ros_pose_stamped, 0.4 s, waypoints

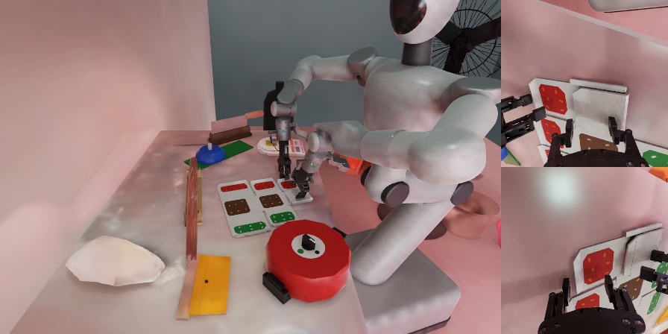R 343 -159 30, 10 40 -91, 3 91 41, 48. L 345 -43 40, 8 -41 -91, 4 91 -41, 49. Camera 762 745 646, -25 -82 -51, -95 30 -1
right_pose: {position: {x: 0.3427, y: -0.1590, z: 0.0302}, orientation: {x: 0.023, y: 0.977, z: 0.208, w: 0.046}}
right_gripper: {position: 0.0477}
left_pose: {position: {x: 0.3455, y: -0.0428, z: 0.0398}, orientation: {x: 0.010, y: 0.977, z: -0.210, w: 0.041}}
left_gripper: {position: 0.0486}

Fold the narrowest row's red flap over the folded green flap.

right_pose: {position: {x: 0.3424, y: -0.1480, z: 0.0252}, orientation: {x: 0.025, y: 0.977, z: 0.209, w: 0.045}}
right_gripper: {position: 0.0476}
left_pose: {position: {x: 0.3443, y: -0.0433, z: 0.0349}, orientation: {x: 0.010, y: 0.977, z: -0.209, w: 0.038}}
left_gripper: {position: 0.0481}
